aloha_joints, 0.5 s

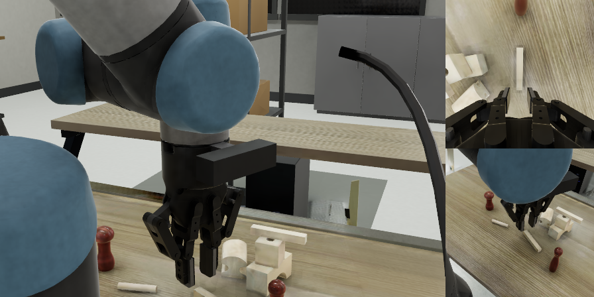R joints -209 -104 155 -141 -90 84, 276 1 41, 0 0 -100, -92 39 0, 26. Camera -213 -244 343, 88 38 -28, 40 -92 0
[-3.649, -1.822, 2.714, -2.463, -1.567, 1.459, 0.31]

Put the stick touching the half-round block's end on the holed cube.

[-3.650, -1.744, 2.738, -2.561, -1.567, 1.458, 0.31]
